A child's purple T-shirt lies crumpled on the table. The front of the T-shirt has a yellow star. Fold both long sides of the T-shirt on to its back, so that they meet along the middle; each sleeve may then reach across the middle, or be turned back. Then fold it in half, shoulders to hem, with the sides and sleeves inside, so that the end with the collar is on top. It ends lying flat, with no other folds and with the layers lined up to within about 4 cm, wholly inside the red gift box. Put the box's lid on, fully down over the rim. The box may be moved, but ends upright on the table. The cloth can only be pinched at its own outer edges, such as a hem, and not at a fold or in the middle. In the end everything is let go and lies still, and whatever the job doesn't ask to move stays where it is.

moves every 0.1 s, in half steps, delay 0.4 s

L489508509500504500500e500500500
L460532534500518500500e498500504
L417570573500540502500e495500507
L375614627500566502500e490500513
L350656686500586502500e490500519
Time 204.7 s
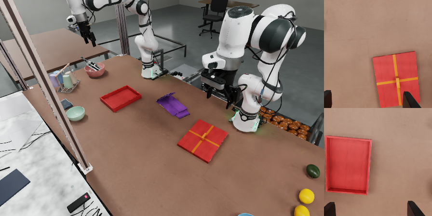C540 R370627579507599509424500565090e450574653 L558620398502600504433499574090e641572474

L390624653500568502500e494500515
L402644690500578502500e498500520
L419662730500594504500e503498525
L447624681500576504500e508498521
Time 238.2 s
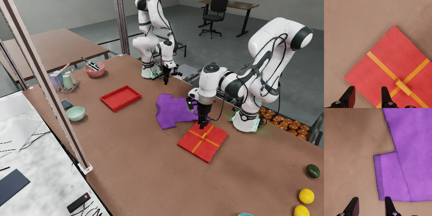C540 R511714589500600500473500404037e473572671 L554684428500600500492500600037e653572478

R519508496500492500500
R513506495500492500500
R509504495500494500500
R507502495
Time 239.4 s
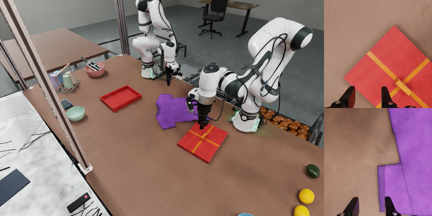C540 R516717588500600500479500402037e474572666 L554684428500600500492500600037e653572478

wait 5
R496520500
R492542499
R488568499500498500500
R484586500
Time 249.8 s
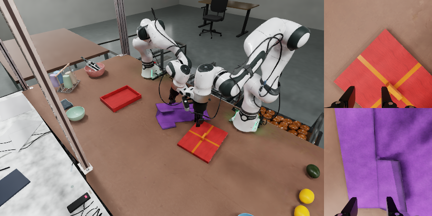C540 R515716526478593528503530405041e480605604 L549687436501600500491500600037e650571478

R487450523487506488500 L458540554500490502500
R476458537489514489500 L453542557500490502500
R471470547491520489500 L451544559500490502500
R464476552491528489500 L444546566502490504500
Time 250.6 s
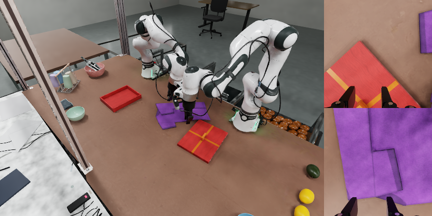C540 R512707524482596520500520402041e476596611 L538699454501600500485501599037e638572478

R460494552494534495500 L453540555500490502500
R456492551494536495500 L451542557500490502500
R454492553494538495500 L449544557500490502500
R448492554492542497500 L444548564500490504500
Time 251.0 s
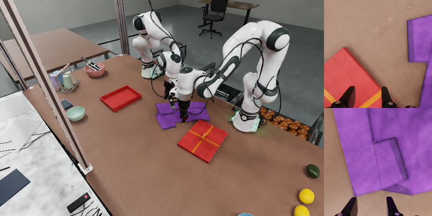C540 R505706528485597519487517402041e473591616 L531705464501600500482500598037e630574478

R460492548494534497500 L454540551500492502500
R451492555492540497500 L456540549500492502500
R443490560492548497500 L454540547500492502500
R451492555493542495500 L462532536500492504500
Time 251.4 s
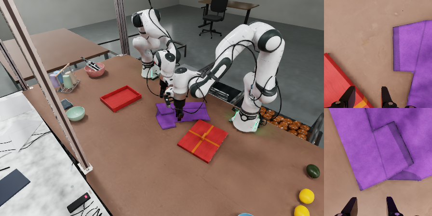C540 R499705532487597520476516404041e471588620 L526709471501600500479500598037e623576479

R439492559490546497500 L471524523500494504500
R432490563490550497500 L483516510
R447492556490542497500 L490508501
R441490560490546497500 L492504499
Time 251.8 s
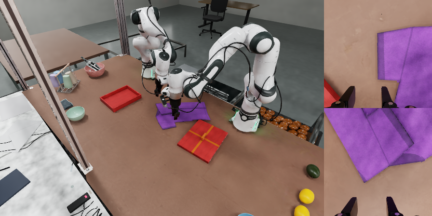C540 R491705536489597520461514409041e469585625 L521714479501600501476500597037e616578480

R439490561490550497500 L492504499
R451492555490544497500 L494504499
R443492556490546497500 L496504500
R439492559490552499500 L498506500
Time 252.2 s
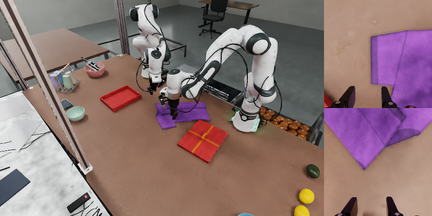C540 R481705541491598520445512417041e467581631 L519716481501600501476499597037e613580480

R452492553490544499500 L500506500
R445492556490546499500 L502504498
R441492560488550499500 L502502496
R454492551490544497500 L502500496
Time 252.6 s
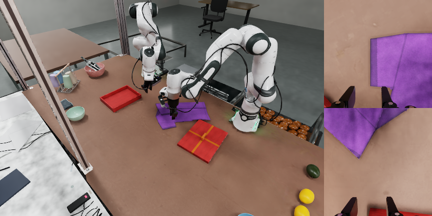C540 R472704546493598519431509429041e465578636 L518716481500600501474499597037e613580480

R445492556488548497500 L502498496
R439492557488552499500
R454492549488544499500
R448492554488546499500
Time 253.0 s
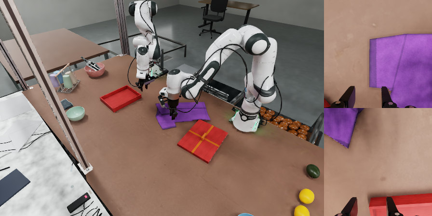C540 R462704551495598518418506443041e464576641 L518717482500600501474499596037e613580480

R443492556488550499500
R456494549488544497500
R448492552488548497500
R443492556488552499500
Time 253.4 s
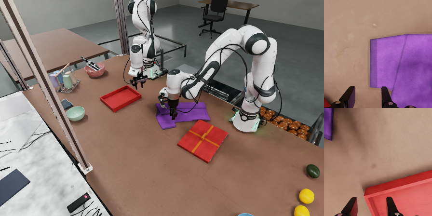C540 R453703556496598517409504458041e463575646 L518717481500600501474499596037e613580480

R456494547488544499500
R452494551488546499500
R446492552486552498500
R461494546488544499500
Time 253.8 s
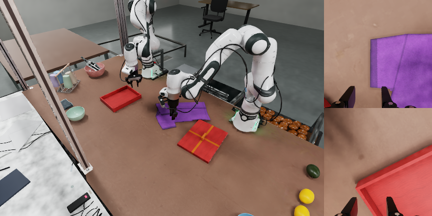C540 R443703561498599516403502475041e462574650 L518717481500600500474500597037e613580480

R452492549488548499500
R448492552486552500500
R461494544488544501500
R452494549486546500500
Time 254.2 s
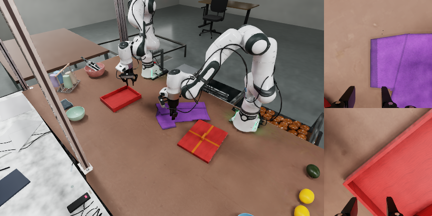C540 R434703565500599514400500494041e462573654 L518717481500600500474500597037e613580480

R446494552486550500500
R459494544488544501500
R452492549488546501500
R448492550488550501500
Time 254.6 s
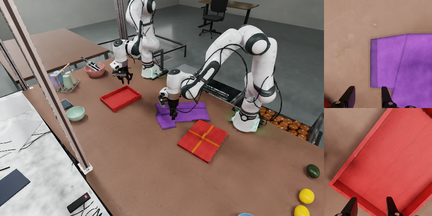C540 R423702571500599511401499514041e461573657 L518717481500600500474500597037e613580480

R461494542488542501500
R452494547488546503500
R450494547486550502500
R459494542488544503500
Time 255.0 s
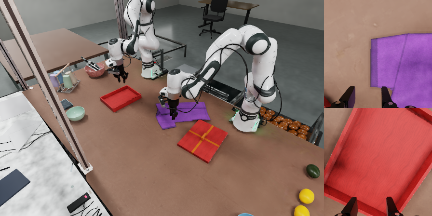C540 R414702576501600509406498533041e461572660 L518717481500600500474500597037e613580480

R461494542488540503500
R467494539488538503500
R472494535488536503500
R476494534490534501500
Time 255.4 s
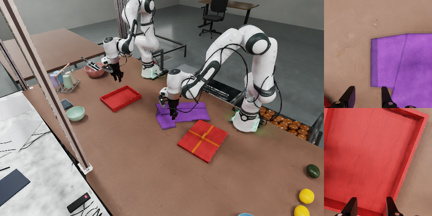C540 R406701580501600507412498548041e460572661 L518717481500600500474500597037e613580480

R487494529490528501500
R491494523490524501500
R496494520490522501500
R496494520490522501500
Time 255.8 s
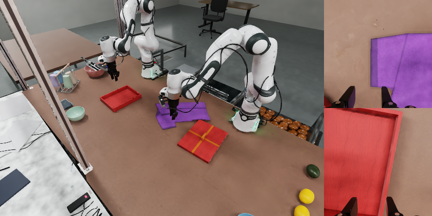C540 R398701584501600505420498560041e459572662 L518717481500600500474500597037e613580480

R496494520490522501500
R494494519490522501500
R496494520490520501500
R500494516492518501500
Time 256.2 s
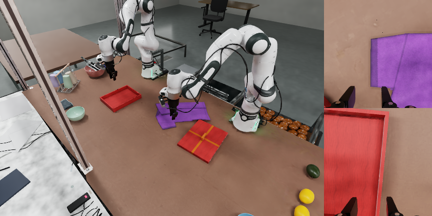C540 R395701586501600504425498566041e459572662 L518717481500600500474500597037e613580480

R505496513492514501500
R509496511492512501500
R509496511492512501500
R509496511492512501500
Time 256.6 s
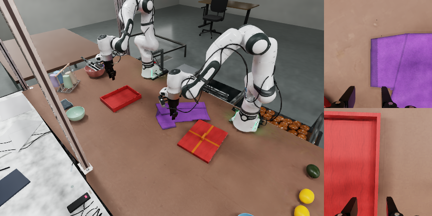C540 R393701587500600504428498569041e459572662 L518717481500600500474500597037e613580480

R509496511492512501500
R511496511492508499500
R513496510494506499500
R511496505
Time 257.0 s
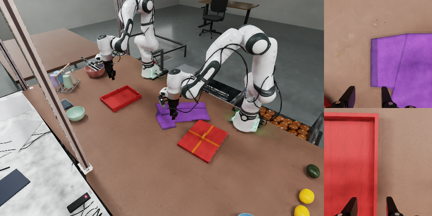C540 R392701588500600503429498571041e459572663 L518717481500600500474500597037e613580480

R506496501
R502498496
R498502496
R498504496
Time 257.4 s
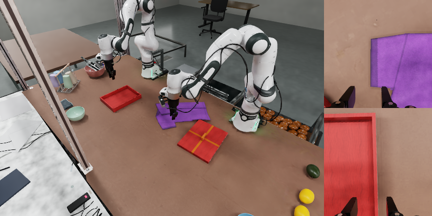C540 R393700589500600500432500573041e460572665 L518717481500600500474500597037e613580480

R498504496
R498504496
R498504496
R498504496
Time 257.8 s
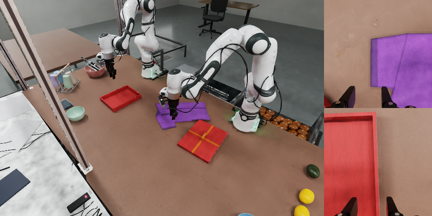C540 R394700589500600500432500574041e461572666 L518717481500600500474500597037e613580480

R496504496
R496504496
R496504498
R496504498
R496502496
R494500495
R494498495
R496498498
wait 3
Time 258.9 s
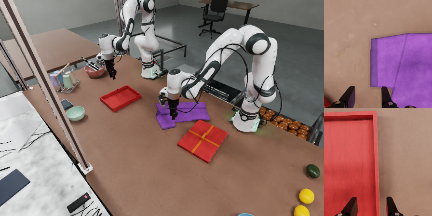C540 R394700589500600500432500574041e461572666 L518717481500600500474500597037e613580480

hold
L498522500
L498544498
L496572498500498500500
L493586495
L493588495
L492564497
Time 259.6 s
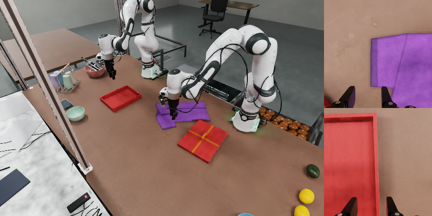C540 R393700589500600500432500574041e461572665 L518718481500600500474500597037e612580480

L490552499
L488540499498498502500
L486534498
L486532498
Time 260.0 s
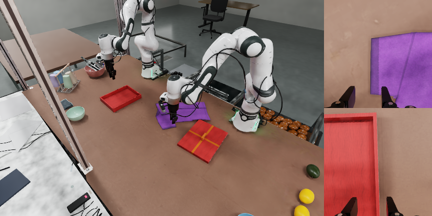C540 R393700589500600500432500574041e461572665 L519728481500600501473500596037e607583480

L486530500
L486524500
L486524500
L486524500
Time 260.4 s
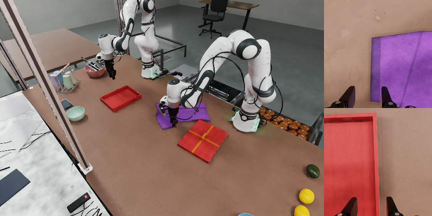C540 R393700589500600500432500574041e461572665 L519734480501600500472500596037e602586480

L488524503
L488522503
L488518503
L488512503
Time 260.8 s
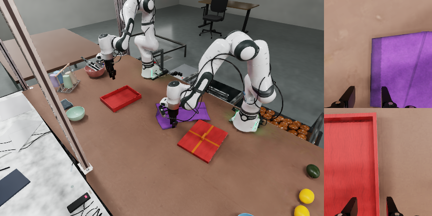C540 R393700589500600500432500574041e461572665 L519737480501600500472500596037e601587479

L488508503
L488506503
L488506501
L490506501
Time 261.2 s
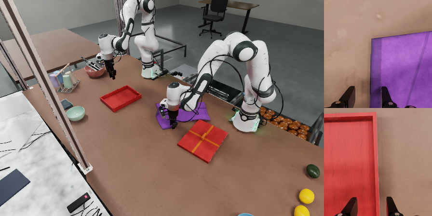C540 R394700589500600500432500574041e461572665 L519739480501600500472500596037e599588479

L494506501
L496504500
hold
hold
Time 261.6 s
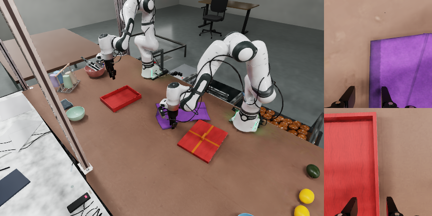C540 R394700589500600500432500574041e461572665 L518739480500600500472500596037e599589480

hold
hold
hold
hold
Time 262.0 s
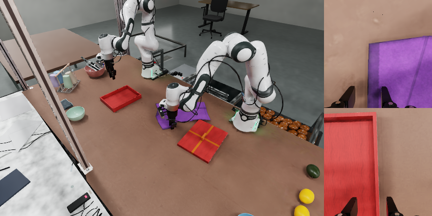C540 R394700589500600500432500574041e461572665 L517740481500600500472500596037e598590480

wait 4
L502498500502500500464
L502498500502500500464
L502498500502500498465
L502498500502500500483
L502498500502500500489
L502498500502500498489
